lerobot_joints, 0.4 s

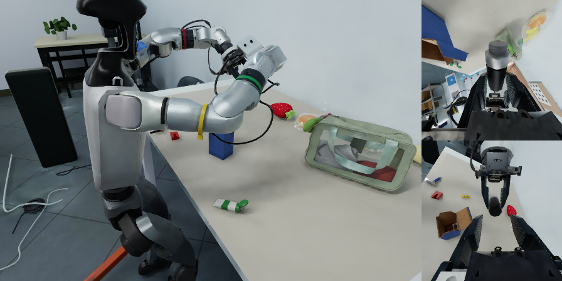R joints -88 -49 40 22 32 19 66, 389 -18 273, 29 84 -46, 89 -6 45, 49. L joints -117 46 -110 47 105 11 66, 405 31 246, 28 -70 -65, 90 -5 44, 30. Camera -60 -638 483, 38 77 -50, 90 -45 0
{"right_j1.pos": -87.5, "right_j2.pos": -48.8, "right_j3.pos": 39.6, "right_j4.pos": 21.9, "right_j5.pos": 32.2, "right_j6.pos": 19.2, "right_j7.pos": 66.0, "right_grip.pos": 59, "left_j1.pos": -116.6, "left_j2.pos": 46.3, "left_j3.pos": -110.3, "left_j4.pos": 46.8, "left_j5.pos": 105.2, "left_j6.pos": 10.8, "left_j7.pos": 65.7, "left_grip.pos": 36}

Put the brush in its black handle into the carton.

{"right_j1.pos": -87.6, "right_j2.pos": -43.7, "right_j3.pos": 41.3, "right_j4.pos": 23.5, "right_j5.pos": 30.5, "right_j6.pos": 19.2, "right_j7.pos": 62.4, "right_grip.pos": 60, "left_j1.pos": -116.6, "left_j2.pos": 46.3, "left_j3.pos": -110.3, "left_j4.pos": 46.8, "left_j5.pos": 105.2, "left_j6.pos": 10.8, "left_j7.pos": 65.7, "left_grip.pos": 0}
